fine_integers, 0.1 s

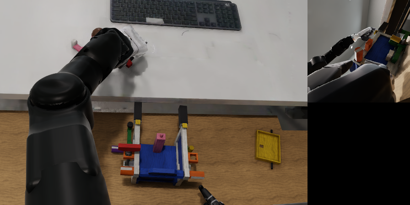R 304 -41 -43, 73 49 47, 55 0 -84, 23, tips -22 92 166, -23 137 174, -27 102 120, -46 104 116, -64 103 111. L 630 154 20, 20 17 -96, 77 -64 4, 18, tips -5 94 163, -4 135 174, 7 99 121, 26 105 118, 44 109 116. Camera 8 192 713, 57 -13 -81, -2 -99 14
30363,-4104,-4326,-10878,3739,-11551,2349,-2173,9228,16636,-2292,13733,17443,-2697,10190,12040,-4558,10408,11589,-6388,10252,11107,62988,15450,1952,-27502,-13041,-3940,1818,-537,9400,16342,-444,13519,17371,656,9920,12145,2571,10548,11808,4427,10860,11561

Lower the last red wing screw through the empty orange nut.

30364,-4089,-4329,-10878,3745,-11548,2817,-2172,9241,16631,-2284,13651,17421,-2697,10190,12039,-4558,10408,11589,-6388,10252,11107,63401,15650,3890,-27504,-13214,-4092,0,-538,9392,16345,-444,13521,17371,658,9918,12153,2571,10548,11807,4429,10858,11570
